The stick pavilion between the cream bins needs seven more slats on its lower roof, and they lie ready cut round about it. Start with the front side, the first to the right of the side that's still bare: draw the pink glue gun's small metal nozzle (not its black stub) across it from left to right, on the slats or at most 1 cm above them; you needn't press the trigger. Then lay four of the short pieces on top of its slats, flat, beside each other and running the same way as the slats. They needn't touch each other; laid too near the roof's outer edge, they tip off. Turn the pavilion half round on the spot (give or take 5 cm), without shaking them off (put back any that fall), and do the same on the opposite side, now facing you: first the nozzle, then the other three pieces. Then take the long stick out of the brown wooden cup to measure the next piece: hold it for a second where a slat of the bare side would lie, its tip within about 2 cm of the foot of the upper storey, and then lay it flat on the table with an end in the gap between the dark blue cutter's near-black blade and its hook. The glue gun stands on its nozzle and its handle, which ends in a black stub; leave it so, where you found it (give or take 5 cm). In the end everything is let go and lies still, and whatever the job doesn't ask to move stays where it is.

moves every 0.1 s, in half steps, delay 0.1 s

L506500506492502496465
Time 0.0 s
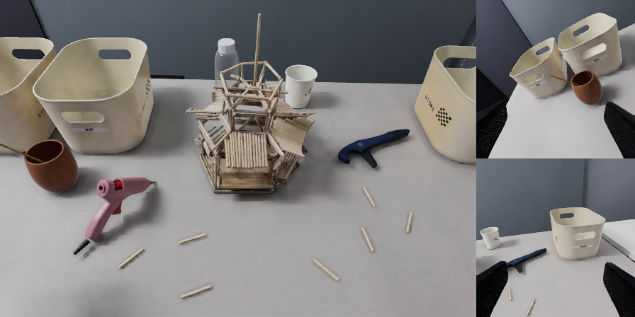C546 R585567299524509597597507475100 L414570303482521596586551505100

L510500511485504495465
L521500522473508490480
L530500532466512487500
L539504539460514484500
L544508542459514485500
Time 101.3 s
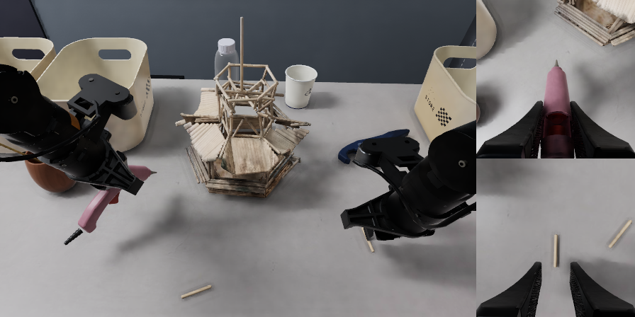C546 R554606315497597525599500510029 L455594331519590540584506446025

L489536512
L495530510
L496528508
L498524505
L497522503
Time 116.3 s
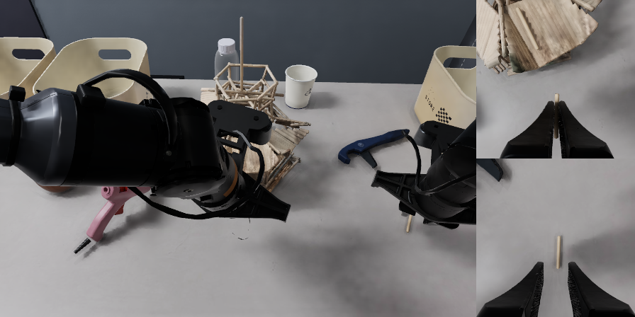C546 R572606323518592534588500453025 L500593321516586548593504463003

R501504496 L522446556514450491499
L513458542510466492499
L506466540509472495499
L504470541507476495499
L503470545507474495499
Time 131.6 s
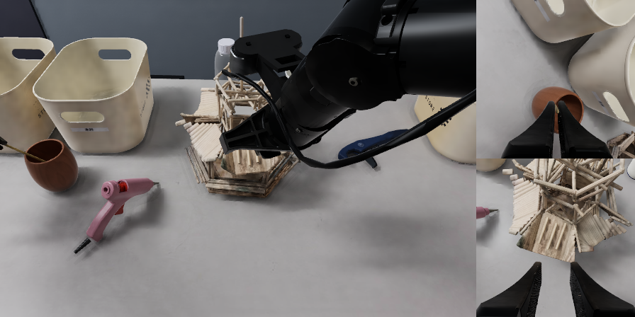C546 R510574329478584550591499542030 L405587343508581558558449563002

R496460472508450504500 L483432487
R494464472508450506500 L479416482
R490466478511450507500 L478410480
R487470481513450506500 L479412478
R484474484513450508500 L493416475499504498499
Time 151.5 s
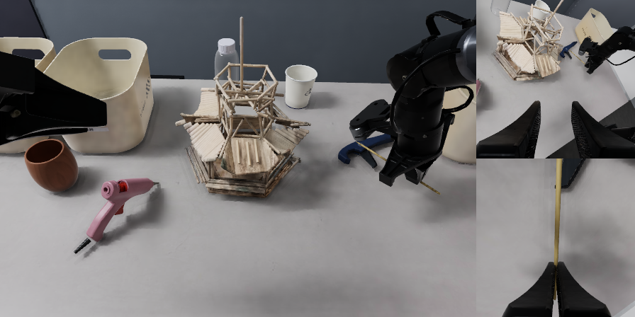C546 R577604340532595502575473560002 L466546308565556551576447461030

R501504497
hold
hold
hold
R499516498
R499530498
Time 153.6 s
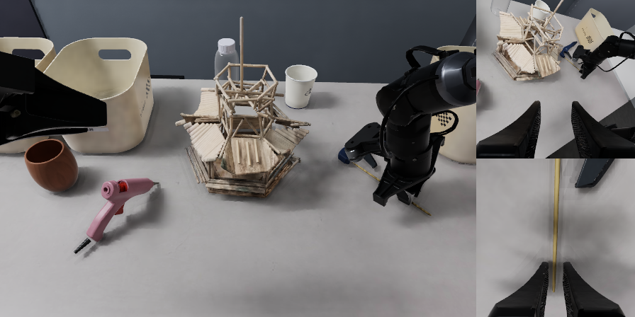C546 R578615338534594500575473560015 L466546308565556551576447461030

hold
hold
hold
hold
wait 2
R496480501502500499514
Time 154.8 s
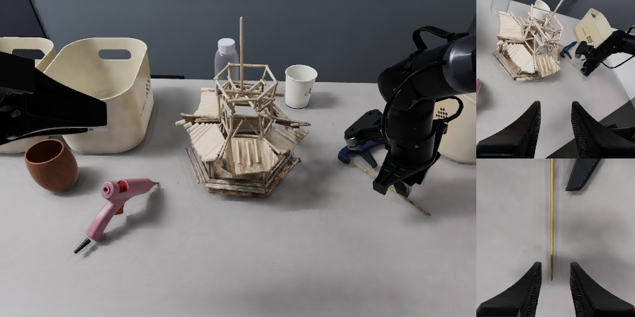C546 R576607340533594501575473560029 L466546308565556551576447461030

R490418495
R490424495
R494448496
R498470494
R501484496
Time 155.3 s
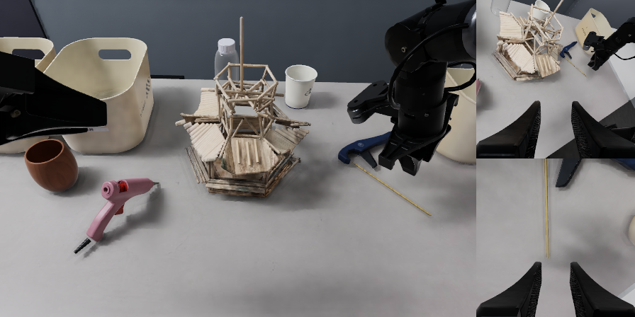C546 R574595340533594501575473560029 L466546308565556551576447461030

R499486498
R499486496
R499486498
R499488498
R500492500
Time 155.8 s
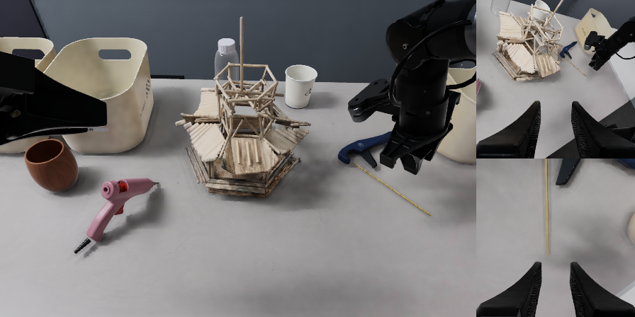C546 R574593339533594500575473560029 L466546308565556551576447461030

hold
hold
hold
hold
hold
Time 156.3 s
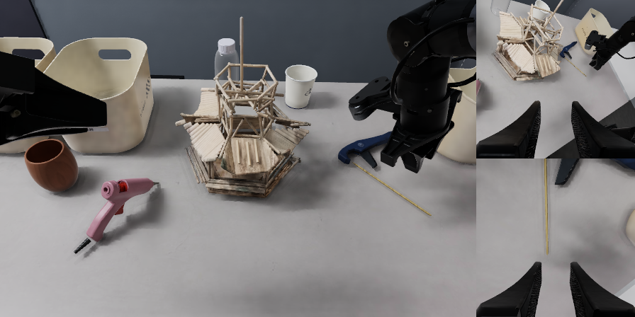C546 R574593339533594501575473560029 L466546308565556551576447461030

hold
hold
hold
hold
hold
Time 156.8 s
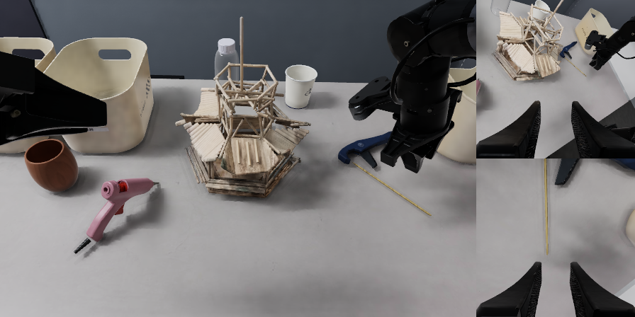C546 R574593339533594501575473560029 L466546308565556551576447461030

hold
hold
hold
hold
hold
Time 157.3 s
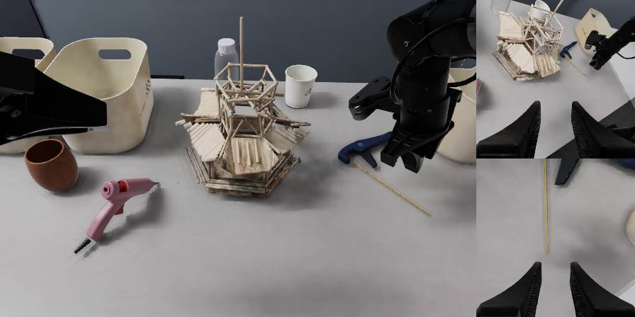C546 R574593339533594501575473560029 L466546308565556551576447461030

done
